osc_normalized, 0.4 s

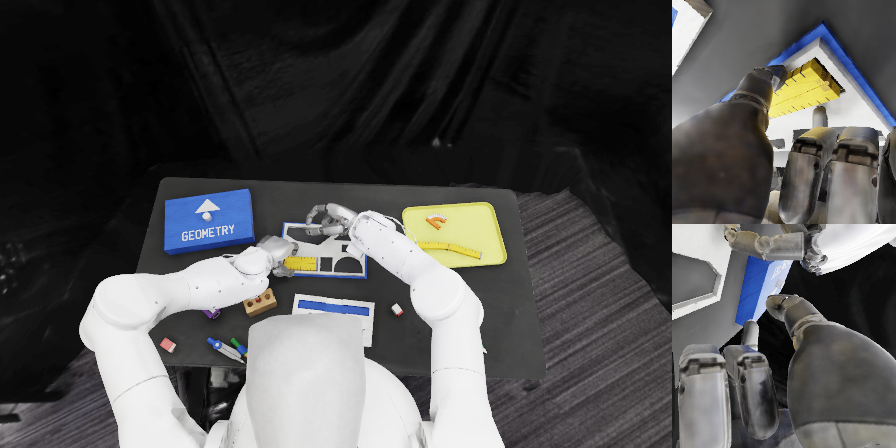R 573 47 96, -18 86 -48, -93 1 37, 21, tips -43 -82 197, -41 -108 196, -22 -77 99, -3 -78 93, 16 -85 82. L 489 102 25, 3 -15 -99, 100 -5 4, 44, tips -52 66 199, -52 119 198, -28 75 100, -8 77 94, 9 86 86. Camera 78 -28 1154, 43 -1 -90, -1 -100 0

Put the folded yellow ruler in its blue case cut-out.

[0.000, 0.000, 0.000, 0.000, 0.000, 0.000, 0.52, 0.000, 0.000, 0.000, 0.000, 0.000, 0.000, 0.000, 0.000, 0.000, 0.000, 0.000, 0.000, 0.000, 0.000, 0.000, 0.000, 0.000, 0.017, 0.000, 0.000, 0.000, -0.08, -0.004, -0.008, 0.002, -0.003, 0.008, 0.001, 0.000, 0.000, 0.000, 0.000, 0.000, 0.000, 0.000, 0.000, 0.000]
